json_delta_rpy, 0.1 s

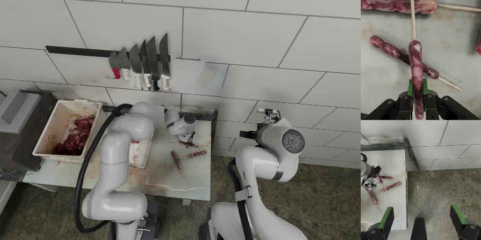R 353 -313 557, 51 0 -86, 0 -100 0, 91. L 540 0 62, 10 4 -99, -47 88 -2, 17. Camera -92 -1 1356, 52 4 -85, 10 -100 2

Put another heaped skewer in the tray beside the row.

{"left": {"position": {"x": -0.1, "y": -0.1, "z": 2.3}, "grip": 0.00}}
